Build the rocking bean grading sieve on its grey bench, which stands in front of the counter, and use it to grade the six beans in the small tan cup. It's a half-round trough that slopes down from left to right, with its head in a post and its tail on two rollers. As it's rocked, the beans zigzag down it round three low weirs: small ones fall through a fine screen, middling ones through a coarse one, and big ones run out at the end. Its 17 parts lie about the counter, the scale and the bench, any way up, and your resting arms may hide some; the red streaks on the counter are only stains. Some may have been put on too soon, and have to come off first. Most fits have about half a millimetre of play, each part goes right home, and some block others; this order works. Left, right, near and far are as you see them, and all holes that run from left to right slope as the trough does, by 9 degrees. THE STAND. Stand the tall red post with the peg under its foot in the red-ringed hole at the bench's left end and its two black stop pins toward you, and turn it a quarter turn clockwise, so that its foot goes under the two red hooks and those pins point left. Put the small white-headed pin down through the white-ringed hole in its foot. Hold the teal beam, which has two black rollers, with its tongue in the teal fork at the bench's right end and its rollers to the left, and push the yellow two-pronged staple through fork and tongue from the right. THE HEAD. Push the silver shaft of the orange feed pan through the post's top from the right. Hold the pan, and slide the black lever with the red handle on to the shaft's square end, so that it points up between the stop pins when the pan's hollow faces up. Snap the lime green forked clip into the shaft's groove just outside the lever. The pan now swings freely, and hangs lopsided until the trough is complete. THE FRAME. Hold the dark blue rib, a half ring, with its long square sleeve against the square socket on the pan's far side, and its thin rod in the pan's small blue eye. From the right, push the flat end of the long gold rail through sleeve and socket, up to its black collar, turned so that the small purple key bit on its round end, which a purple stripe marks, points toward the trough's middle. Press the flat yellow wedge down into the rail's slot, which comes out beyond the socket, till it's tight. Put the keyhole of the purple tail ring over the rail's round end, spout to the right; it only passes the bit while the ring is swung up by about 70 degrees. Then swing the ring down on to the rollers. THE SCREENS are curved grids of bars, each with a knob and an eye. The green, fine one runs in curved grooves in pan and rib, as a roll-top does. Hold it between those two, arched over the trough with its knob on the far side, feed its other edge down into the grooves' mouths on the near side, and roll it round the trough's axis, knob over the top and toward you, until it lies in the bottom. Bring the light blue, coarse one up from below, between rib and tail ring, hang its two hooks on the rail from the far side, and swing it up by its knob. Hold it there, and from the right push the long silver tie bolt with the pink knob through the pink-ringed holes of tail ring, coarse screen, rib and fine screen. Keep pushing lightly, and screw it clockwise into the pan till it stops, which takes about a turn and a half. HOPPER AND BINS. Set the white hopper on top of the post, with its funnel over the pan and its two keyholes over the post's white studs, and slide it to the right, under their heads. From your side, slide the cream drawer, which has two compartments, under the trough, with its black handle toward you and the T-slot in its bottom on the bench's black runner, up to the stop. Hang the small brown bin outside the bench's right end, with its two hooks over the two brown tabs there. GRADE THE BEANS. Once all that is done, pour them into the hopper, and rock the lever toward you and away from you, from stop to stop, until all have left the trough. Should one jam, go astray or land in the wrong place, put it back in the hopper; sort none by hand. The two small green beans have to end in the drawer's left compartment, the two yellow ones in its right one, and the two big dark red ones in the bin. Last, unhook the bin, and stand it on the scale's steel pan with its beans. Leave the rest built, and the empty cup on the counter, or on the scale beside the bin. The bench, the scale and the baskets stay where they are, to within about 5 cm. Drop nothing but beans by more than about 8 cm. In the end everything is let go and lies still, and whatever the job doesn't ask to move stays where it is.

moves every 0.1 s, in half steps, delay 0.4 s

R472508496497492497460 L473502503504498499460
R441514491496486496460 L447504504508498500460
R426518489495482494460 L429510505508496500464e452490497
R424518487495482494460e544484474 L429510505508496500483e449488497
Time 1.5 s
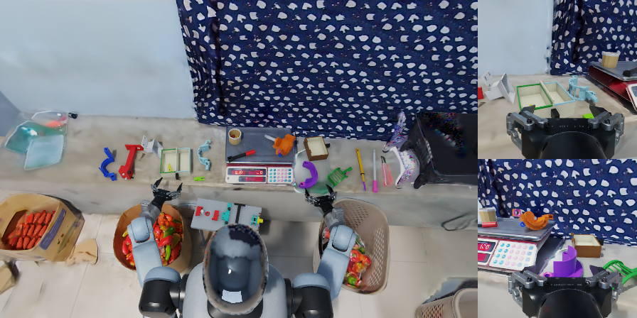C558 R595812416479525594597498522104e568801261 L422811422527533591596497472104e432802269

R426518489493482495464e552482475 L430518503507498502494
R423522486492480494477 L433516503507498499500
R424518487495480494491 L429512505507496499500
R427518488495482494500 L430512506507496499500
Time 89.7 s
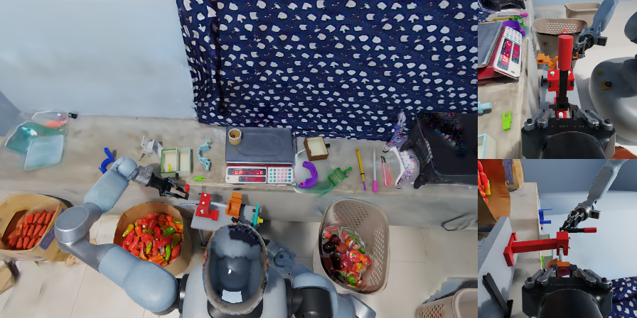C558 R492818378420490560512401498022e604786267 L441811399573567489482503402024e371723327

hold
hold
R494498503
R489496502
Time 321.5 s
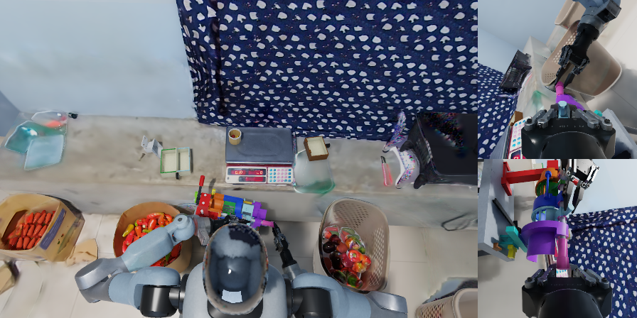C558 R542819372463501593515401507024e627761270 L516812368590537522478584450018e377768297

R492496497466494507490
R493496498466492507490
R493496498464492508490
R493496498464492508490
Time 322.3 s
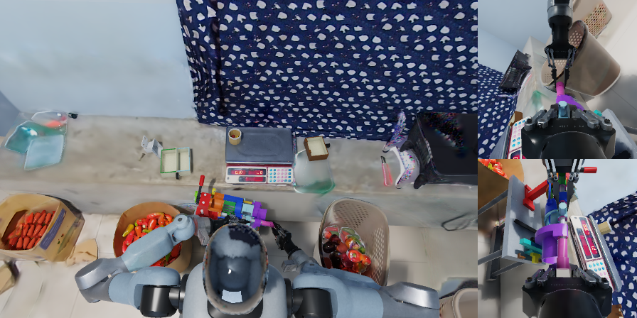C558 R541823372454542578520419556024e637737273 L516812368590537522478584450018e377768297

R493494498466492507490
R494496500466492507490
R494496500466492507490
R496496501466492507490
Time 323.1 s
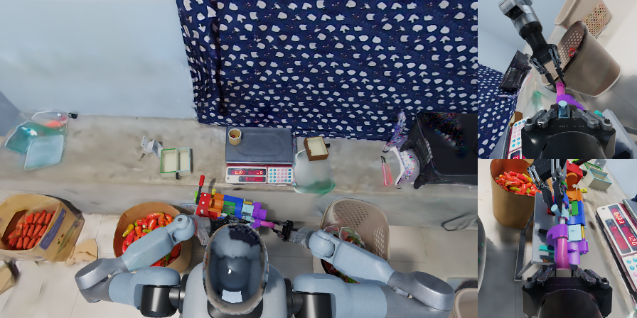C558 R539825369443571542519462591024e639727276 L516812368590537522478584450019e377768297

R496496504465494509490
R497498503465494509490e481560541
R497498503464494508490e476558548
R496498504464494508490
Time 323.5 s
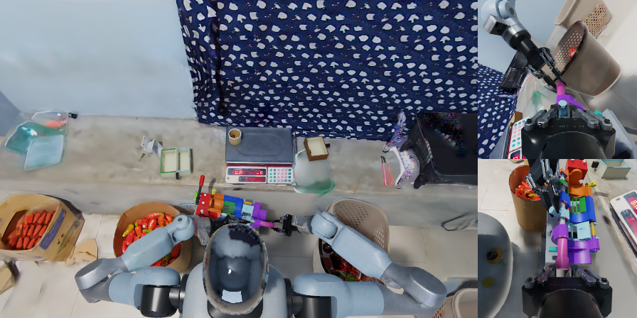C558 R539826367438577516515491598024e637737282 L516812368590537522478584450019e377768297

R496498504464494508490
R497498503464494508490
R497498503464494508490
R497498503463496506490
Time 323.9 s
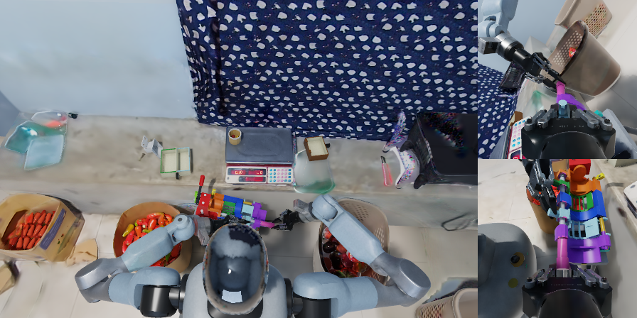C558 R538826366434575496511515598024e633746290 L516812368590537522478584450019e377768297

R497498503463496506490e475498574
R497500503466494507490e473490575
R498500504480496505490
R497500505493500501490
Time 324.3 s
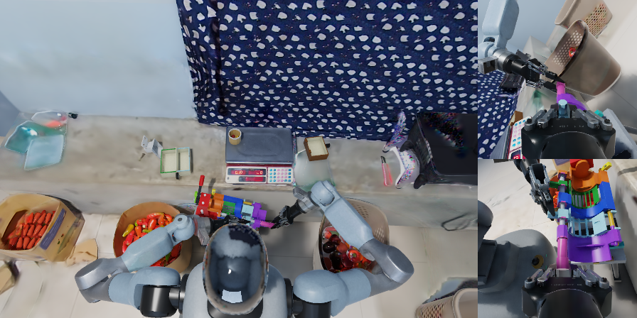C558 R538825364431568473505541591024e628752303 L516812368590537523478584450019e377768297

R497500503
R497500503
R496500501
R496500501
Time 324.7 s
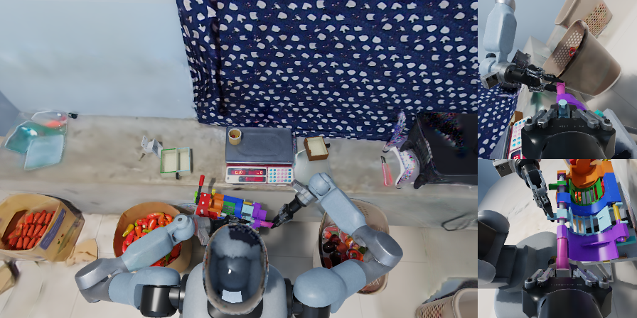C558 R537825363430559459500557582024e624752313 L516812368590537523478584450019e377768297

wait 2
R497500500500500500517
R497500500500498500517
R497498500500498500515
R501500499500500500505e505484506
R506502500516504497500e522470480
R510500502532506493500
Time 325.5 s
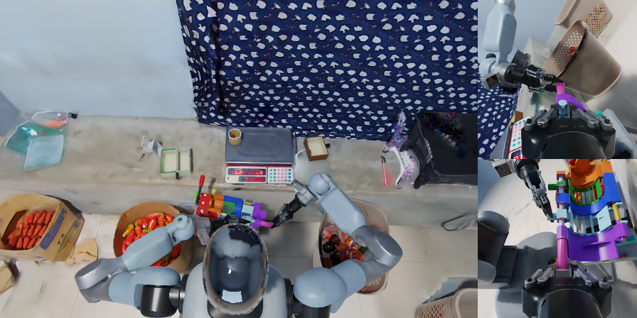C558 R537825363430559459501558582031e624752313 L516812368590537523478584450018e377768297

R500492494534504496500
R496492493534504496500
R496492493534504496500e531458442
R496490490534504496500e530454441
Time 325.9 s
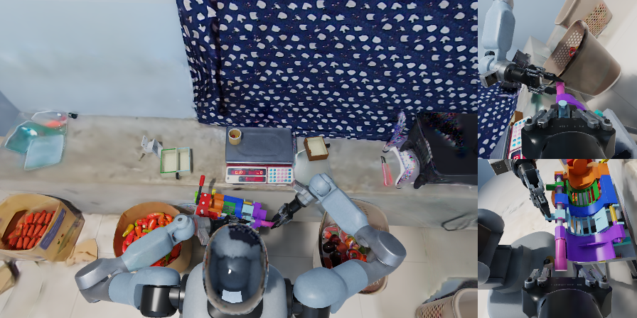C558 R538826365431564466504551586040e626749311 L516812368590537523478584450018e377768297

R496494487536504495500
R492494485534504496500
R491496487534504496500
R492498488534504496500
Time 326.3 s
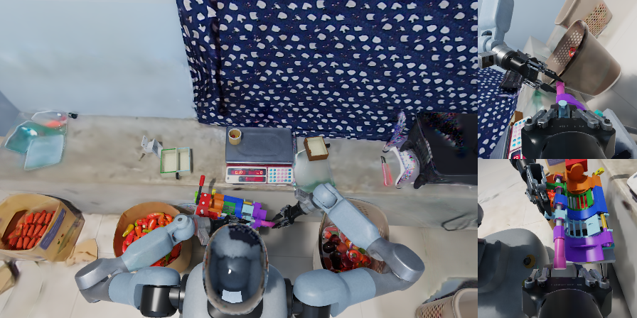C558 R539825367433573487510526596041e633742298 L516812368590537523478584450018e377768297

R491498487534504496500
R492500485533504495500
R492500483531504496500
R491500484531506496500
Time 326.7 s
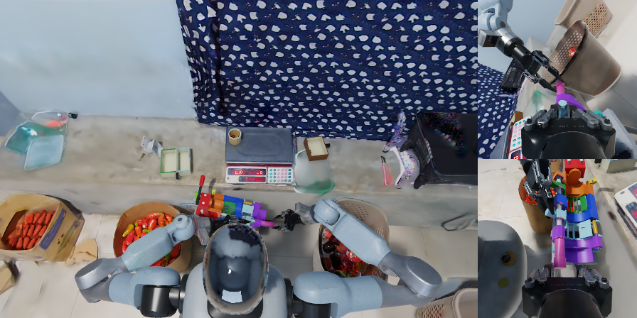C558 R540824368436576511515498599041e637733287 L516812368590537523478584450018e377768297

R491504484531506496500
R490502482531504496500
R494504484531506496500
R495504486531506496500
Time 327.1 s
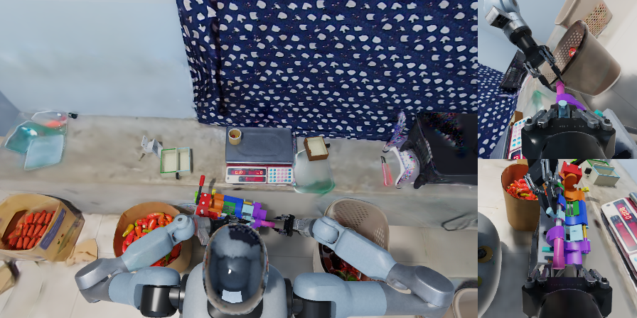C558 R540823370441573534518471594041e639725279 L516812368590537523478584450018e377768297

R494506484531506496500
R495508486531506496500
R495510486530506497500
R502512490531508496500
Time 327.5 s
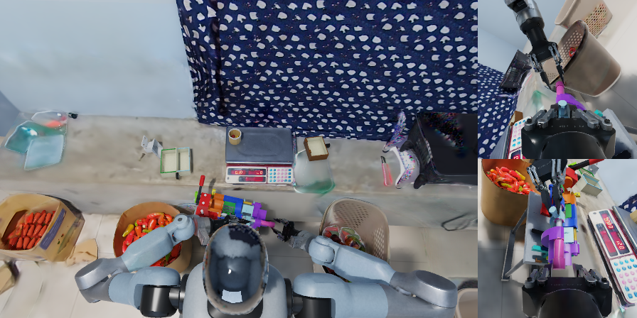C558 R540821371446563555519445582041e639723276 L516812368590537523478584450018e377768297

R502512490530508495500
R503514489530508495500
R503514492533508495500
R503516492532508493500
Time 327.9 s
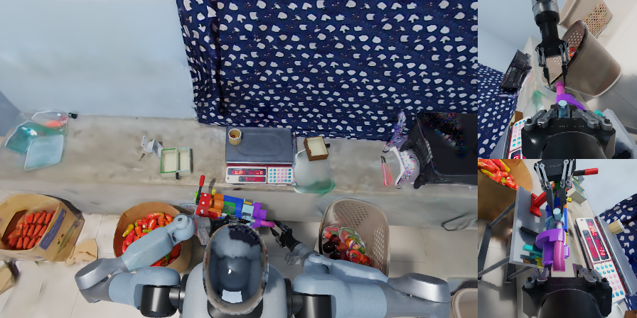C558 R539819371451548572520425563041e639728277 L516812368590537523478584450018e377768297

R505516493532508493494e477570483
R504514496532506493494e473570479
R508516500532508493500
R507512502534508493500
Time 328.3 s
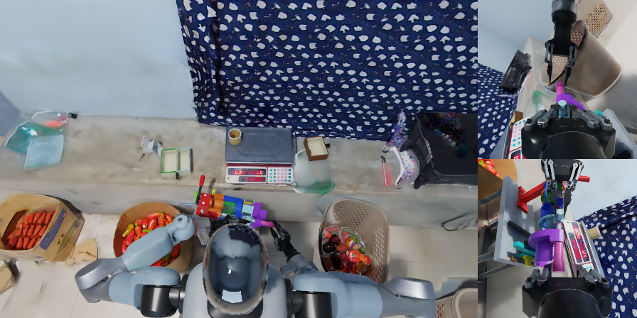C558 R539818371456529585519410540041e636741277 L516812368590537523478584450018e377768297

R505512503534508493500
R505512506533508492500
R505510506533508492500
R504508504534506493500e452564476
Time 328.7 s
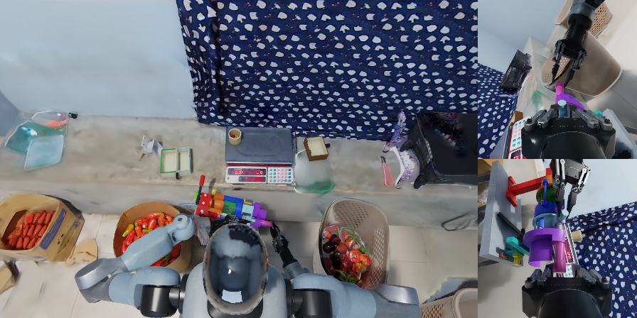C558 R539817370461507592517403515035e630755274 L516812368590537523478584450018e377768297

R505508503520504495500e469538477
R511510503
R504504502
hold
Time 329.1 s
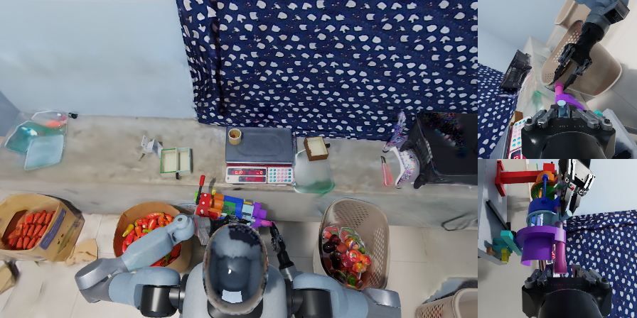C558 R539816371466485593512401488035e623768273 L516812368590537523478584450018e377768297

hold
hold
hold
hold
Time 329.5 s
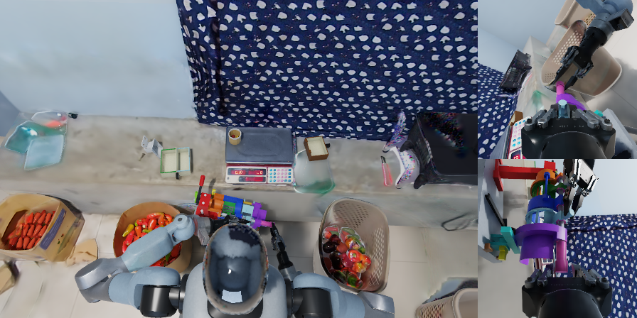C558 R540816371467480592510402482035e619772271 L516812368590537523478584450018e377768297

hold
R503502500
R505502503
R503502503500500500464
R501500501500500500464e498500489
R501500501500500500475e498500489
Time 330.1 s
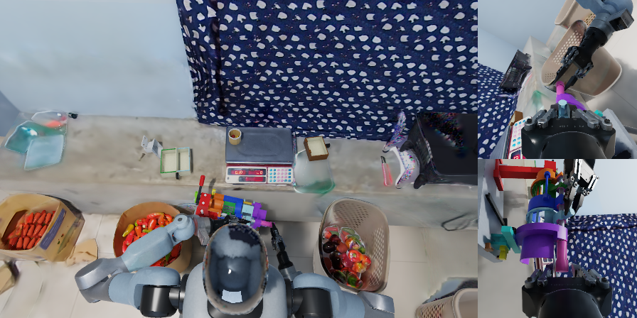C558 R540817371467480592511402483035e619773271 L516812368590537523478584450018e377768297

R501500499500500500475
R500500500500500500475
hold
hold
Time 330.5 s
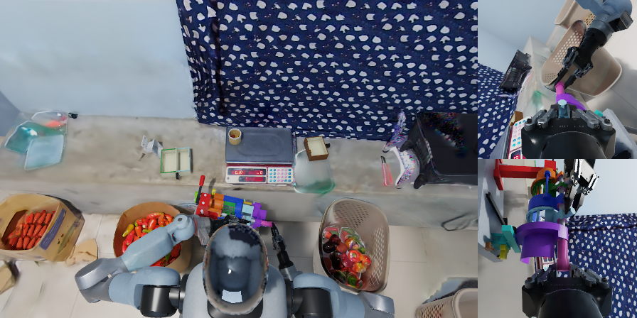C558 R540817372467480592511402483025e619773270 L516812368590537523478584450018e377768297

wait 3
R500502500484496503490
R497502500470494505490
R496498498464494505490
R495498497463494506490
